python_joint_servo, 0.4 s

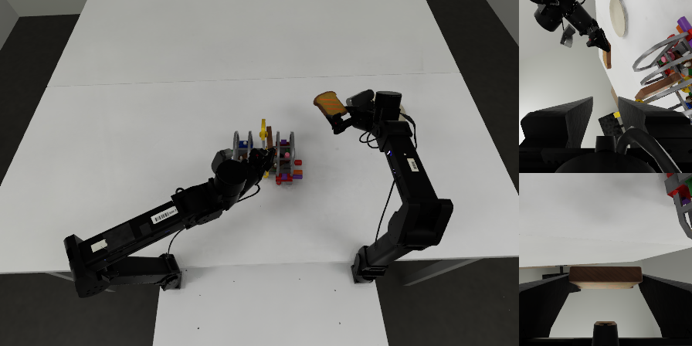R joints -5 90 77 -24 -32 -14, 445 -240 175, 71 50 -49, -51 85 12, 74. L joints -60 69 64 -12 -22 -80, 239 -16 268, 76 -60 -26, -1 39 -92, 32. Camera -170 9 908, 49 0 -87, -3 -100 -2
right.servo_j([-0.087, 1.575, 1.351, -0.425, -0.554, -0.253])
right.gripper.move(0.074)
left.servo_j([-1.042, 1.211, 1.122, -0.206, -0.382, -1.391])
left.gripper.move(0.032)

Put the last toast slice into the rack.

right.servo_j([-0.022, 1.460, 1.293, -0.489, -0.671, -0.283])
right.gripper.move(0.033)
left.gripper.move(0.033)
